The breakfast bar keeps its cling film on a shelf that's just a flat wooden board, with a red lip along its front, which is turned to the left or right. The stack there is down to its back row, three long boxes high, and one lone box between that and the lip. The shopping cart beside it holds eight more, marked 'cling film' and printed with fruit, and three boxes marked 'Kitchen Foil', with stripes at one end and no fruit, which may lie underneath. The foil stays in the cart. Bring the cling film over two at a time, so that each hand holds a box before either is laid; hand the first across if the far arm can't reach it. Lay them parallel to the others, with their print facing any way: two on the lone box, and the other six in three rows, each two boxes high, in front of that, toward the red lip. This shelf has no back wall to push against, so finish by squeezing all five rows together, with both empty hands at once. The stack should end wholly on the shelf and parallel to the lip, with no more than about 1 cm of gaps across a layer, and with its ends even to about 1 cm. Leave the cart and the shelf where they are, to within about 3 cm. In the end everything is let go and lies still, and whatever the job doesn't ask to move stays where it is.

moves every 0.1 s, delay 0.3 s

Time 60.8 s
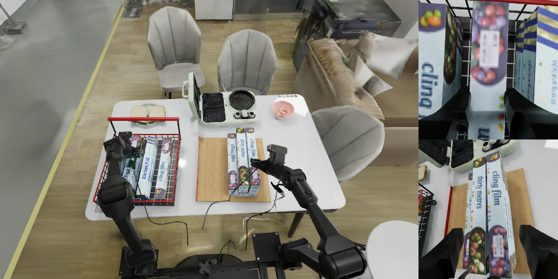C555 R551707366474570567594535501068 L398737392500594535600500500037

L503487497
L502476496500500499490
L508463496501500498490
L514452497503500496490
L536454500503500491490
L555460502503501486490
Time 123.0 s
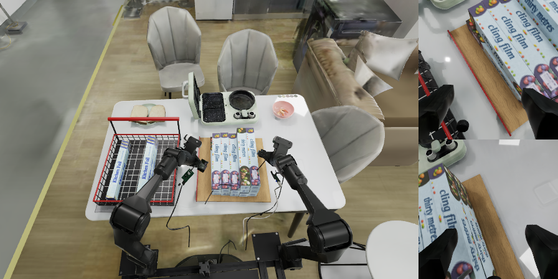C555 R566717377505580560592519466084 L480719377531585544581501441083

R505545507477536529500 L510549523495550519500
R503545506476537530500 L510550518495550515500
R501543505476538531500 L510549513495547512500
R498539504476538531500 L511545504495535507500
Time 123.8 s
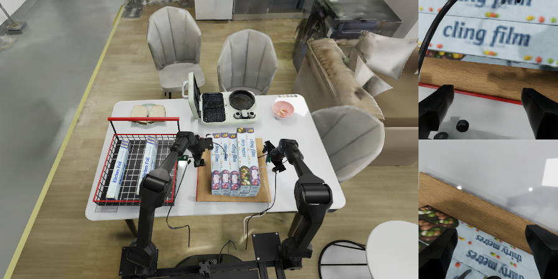C555 R569743386487596523531526408084 L486745394530594515506514401083

R470512493491509512500 L514513490496501499500
R468506492495504508500 L513505489496501499500
R467503492496501506500 L511502488496501500500
R471500490496501505500 L510499489496501500500
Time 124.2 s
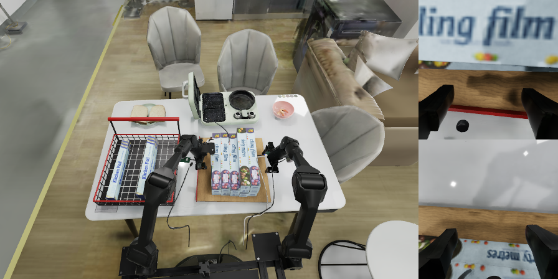C555 R567754389473595513500513401084 L489755395530595512499513401083

R476498488496501504500 L509497489496500499500
R480495488496501504500 L507498489496500500500
R483494488496501504500 L506498488496500500500
R486494488496500504500 L508498488496500500500
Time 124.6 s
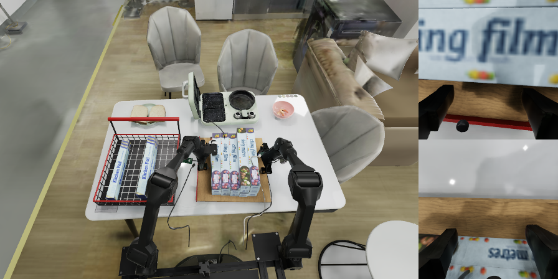C555 R560757390471595513498513401084 L492756395530595511498513401083

R487494488496500504500 L508498488496500500500
R489494488496500504500 L509497488496500500500
R489494488496500504500 L509498488496501500500
R489494488496500504500 L510498487496501500500
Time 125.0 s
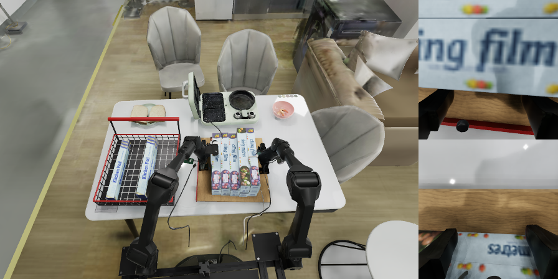C555 R557757390471595513497513401084 L493756395530595511499512401083

R489494488496500504500 L511498486496501500500
R490494488496500504500 L511497486496501500500
R490494488496500504500 L510497486496502500500
R491494488496500504500 L509497486496502500500
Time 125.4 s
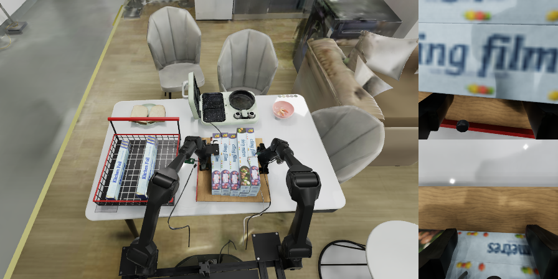C555 R556757390471595513498513401084 L494756395530595512500512401083

R491494488496500504500 L509497486496502500500
R492494490496500503500 L508497486496502500500
R494494492497500502500 L508497485496502500500
R496495494 L507498486496502500500
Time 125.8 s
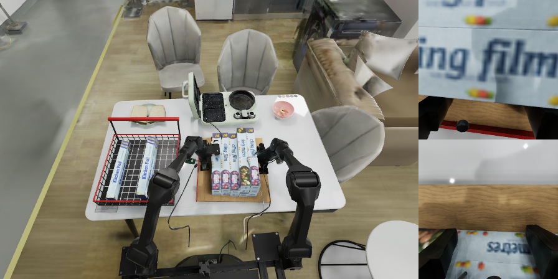C555 R555757389470595513497512401084 L494756395530595512500513401083

R497496496 L506498488497501500500
R497498497 L505498490497501500500
R497499498 L505498492
R498500499 L504498494
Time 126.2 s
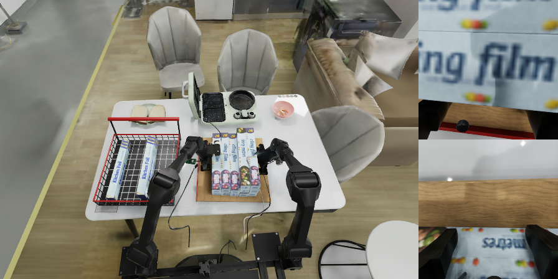C555 R555756388469594511496510401084 L495756394530595511500512401083

R498500499 L504498496
L504498497
L503499498
L502499499
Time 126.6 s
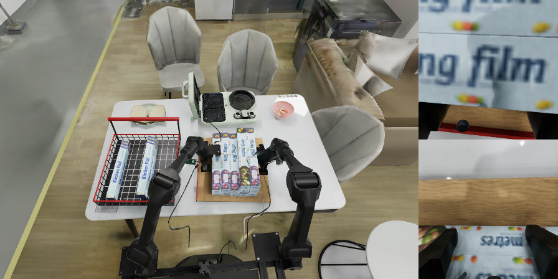C555 R554756387469594510496510401084 L495756393529595509499510400083

L502499499
L502499500
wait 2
L501499500
R499500500 L502500499
R498500500 L502499499
R497500500 L503499498
R496500500 L504499498
R496500500 L504499498
R496500500 L504499498
R496500500 L504499498
R496500500 L504499498
R496500500 L504500498
R496500500 L503500499
R496500500 L503500499
R497500500 L503500499
R497501500 L503500499
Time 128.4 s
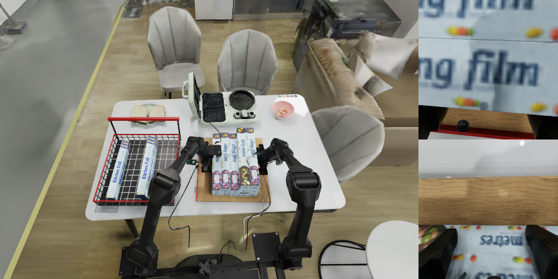C555 R554756387469594510497510401084 L496756392529595509499509400083

R497501500 L503500499
R497500500 L503500499
R497500500 L503500499
R497500500 L503500499
R497500500 L503500499
R497500500 L503500499
R497500500 L503500499
R500500500 L500500499
R502500500 L498499500
R510498500 L492498500
R518497500 L487498501
R528492499 L479491501
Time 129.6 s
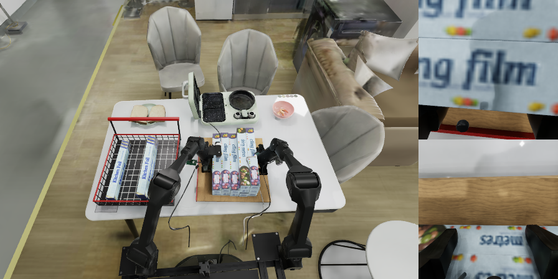C555 R554756387469595510497510401084 L496756392529595508499509400083

R538488498501499500500 L472486503
R543478497507492493500 L465473502502493499500
R546471497512487487500 L460463503503485499500
R540463493519475477500 L457456500502467496500
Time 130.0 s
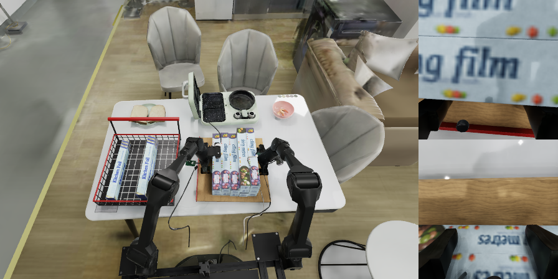C555 R555755386467594508498508400084 L495754389531595507498508400083

R534461489523467469500 L456455498501452494500
R528457489527461463500 L458455496501441489500
R523454493530458461500 L459456496502437486500
R521451495531458461500 L463466498503446486500
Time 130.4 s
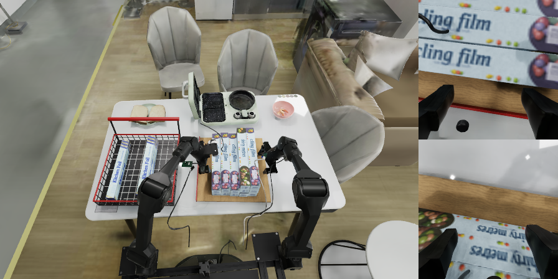C555 R562744383475596515519520404084 L492739382535593512514508401083

R519449498531458461500 L467475501503454487500
R517456502527465466500 L472489510504470492500
R516463506524471470500 L475500518504481498500
R516477511517483479500 L478506523505489502500
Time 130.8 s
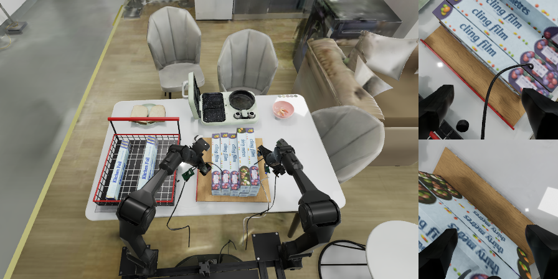C555 R563728376496592538568530434084 L486721374536587533568500427083

R515487515512491486500 L479509525505492504500
R515493518508496491500 L480509525505494504500
R515496518507497493500 L480509525505495505500
R515496519507498494500 L480509525505495505500
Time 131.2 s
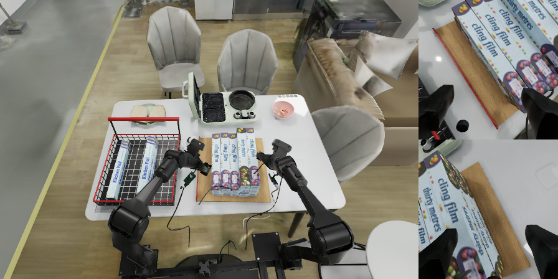C555 R563718372502583555590522463084 L485718371536585538580494440083

R515496519507499494500 L482509522504496504500
R513497516505499495500 L487508516502497503500
R509499511503499497500 L493506509
R504499507 L498503503
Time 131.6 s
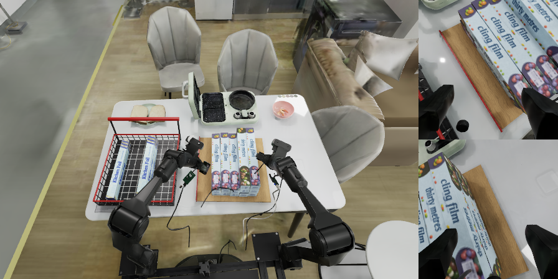C555 R564717373503582558592521466084 L483718374534584542581497441083

R501498504
R500498502
R500498502
R500498501
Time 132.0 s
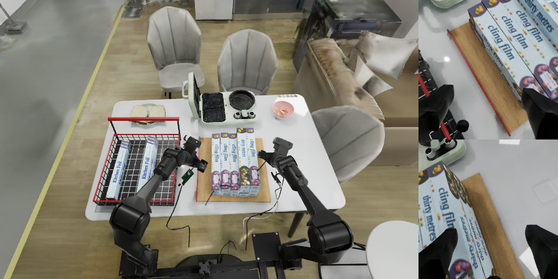C555 R567717376505580560593519467084 L480720376531585543582499443083

hold
hold
hold
hold
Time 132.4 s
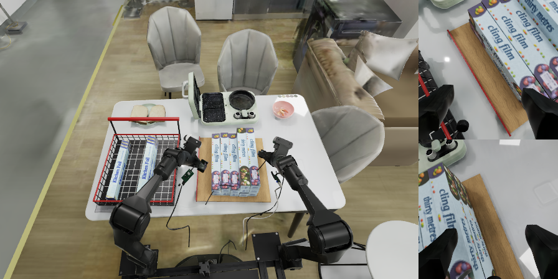C555 R567717377505580560593519467084 L480720376531585543582499443083

hold
hold
hold
hold
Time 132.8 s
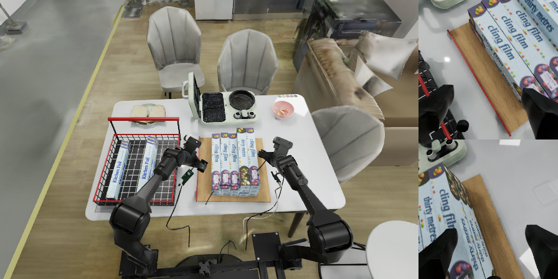C555 R567717377505580560593519467084 L480720376531585543582499443083

hold
hold
hold
hold
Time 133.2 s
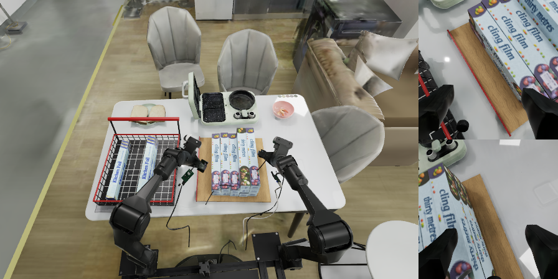C555 R567717377505580560593519467084 L480720376531585543582499443083

hold
hold
hold
hold
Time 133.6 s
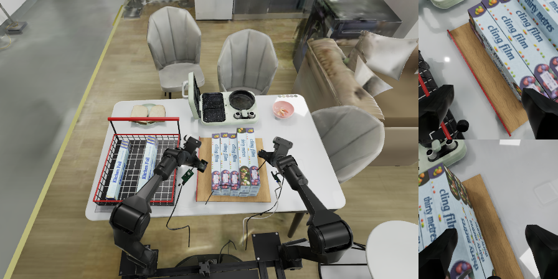C555 R567717377505580560593519467084 L480720376531585543582499443083

done
